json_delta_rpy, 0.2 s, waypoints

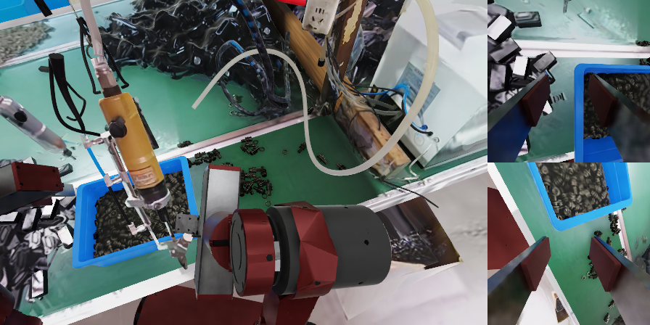R 352 -45 105, 30 38 -87, 93 8 36, 45. L 355 270 108, 41 2 -91, 43 -89 17, 45. Camera 226 -174 543, 49 18 -85, 19 -98 -9

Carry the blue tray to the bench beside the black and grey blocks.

{"right": {"position": {"x": 25.4, "y": -54.0, "z": -8.7}, "rotation": {"roll": 11.8, "pitch": 1.2, "yaw": -10.4}}, "left": {"position": {"x": 2.7, "y": 28.0, "z": 10.7}, "rotation": {"roll": 0.3, "pitch": 0.0, "yaw": 0.4}, "grip": 0.49}}
